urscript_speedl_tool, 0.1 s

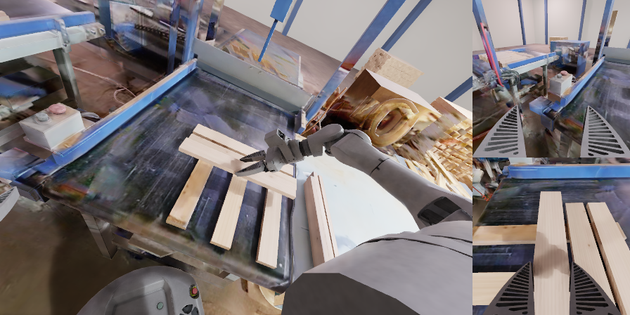R 210 533 485, -59 79 14, 26 2 97, 69. L -344 418 165, -33 38 87, 93 0 36, 119. Base. Head -29 51. Camera 613, 24 69 68, 94 -33 0

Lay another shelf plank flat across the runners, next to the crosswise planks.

speedl(in_tool([-0.059, 0.008, 0.055, 0.01, -0.08, -0.09]), a=5) # right
rq_move(194) # right
speedl(in_tool([0.000, 0.000, 0.000, 0.00, 0.00, 0.00]), a=5) # left
rq_move(2) # left
set_base([0.000, 0.000, 0.00])
set_head([0.00, 0.00])
